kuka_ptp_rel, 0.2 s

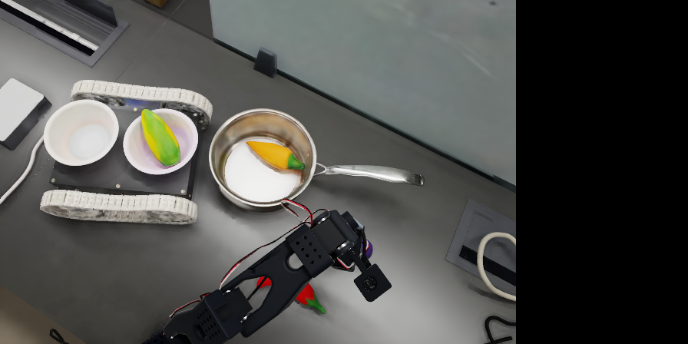R joints 25 32 -48 88 -45 14, 273 -163 53, 17 -34 -93, 95 30 6, 35. Camera 99 -63 667, 32 15 -93, 50 -87 3

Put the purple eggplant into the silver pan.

PTP_REL {A1 -0.56, A2 -1.22, A3 -0.02, A4 0.43, A5 1.28, A6 -0.58}
GRIP(0.0)
